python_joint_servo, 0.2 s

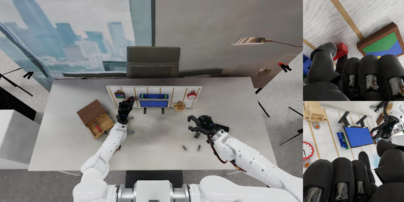R joints -52 7 10 -124 -8 -12 -35, 358 -206 279, 5 85 -52, -99 -2 -14, 23, tips -18 -132 192, -8 -160 191, -19 -118 105, -9 -115 98, 5 -116 88. L joints -115 72 139 -40 68 32 74, 581 138 163, 88 -38 -29, 31 2 95, 12, tips -11 145 196, -9 160 188, -13 122 113, 1 121 103, 13 122 91. Camera 22 -5 1233, 45 1 -89, -2 -100 -2
right.servo_j([-0.912, 0.120, 0.172, -2.162, -0.148, -0.216, -0.603])
right.gripper.move(0.023)
right.move_thumb(-0.018, -0.132, 0.192)
right.move_index(-0.008, -0.160, 0.191)
right.move_middle(-0.019, -0.118, 0.105)
right.move_ring(-0.009, -0.115, 0.098)
right.move_little(0.005, -0.116, 0.088)
left.servo_j([-2.011, 1.264, 2.419, -0.703, 1.190, 0.565, 1.288])
left.gripper.move(0.012)
left.move_thumb(-0.011, 0.145, 0.196)
left.move_index(-0.009, 0.160, 0.188)
left.move_middle(-0.013, 0.122, 0.113)
left.move_ring(0.001, 0.121, 0.103)
left.move_little(0.013, 0.122, 0.091)

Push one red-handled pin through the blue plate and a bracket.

right.gripper.move(0.025)
right.move_thumb(-0.017, -0.132, 0.192)
left.servo_j([-2.012, 1.258, 2.421, -0.704, 1.189, 0.561, 1.287])
left.gripper.move(0.000)
left.move_little(0.013, 0.122, 0.090)
